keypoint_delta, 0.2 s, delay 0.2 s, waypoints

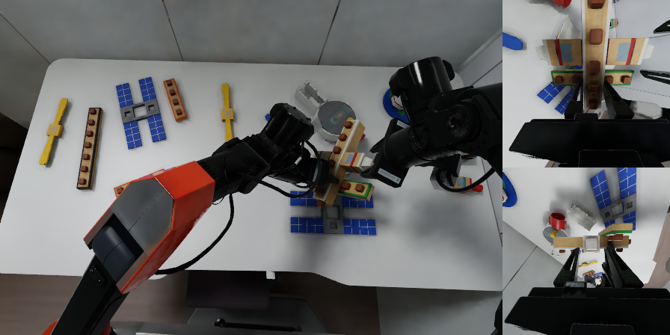R 223 505 181, -12 98 14, -44 7 -90, 45. L 161 576 167, 80 59 -4, 54 -76 -35, 31. Camera 690, 0 95 32, 100 0 0

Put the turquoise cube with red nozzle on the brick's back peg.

R602516508533503492539503470 L502497497483523522517475500
